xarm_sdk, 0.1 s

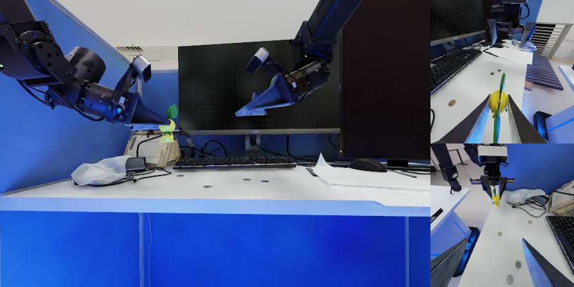R 397 -101 163, -11 89 -44, 99 12 0, 87. L 365 69 135, 28 -91 -30, -95 -30 2, 25. Camera -30 -33 94, 100 0 0, 0 -100 -1
right.set_servo_cartesian([397.3, -100.6, 163.2, 179.9, -63.7, 97.3])
right.set_gripper_position(840)
left.set_servo_cartesian([364.8, 68.6, 135.4, 175.7, -72.7, -68.5])
left.set_gripper_position(238)

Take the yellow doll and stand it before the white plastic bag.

right.set_servo_cartesian([395.8, -97.2, 162.1, 181.8, -64.2, 95.7])
right.set_gripper_position(850)
left.set_servo_cartesian([361.1, 104.0, 134.4, 177.2, -72.6, -62.2])
left.set_gripper_position(0)
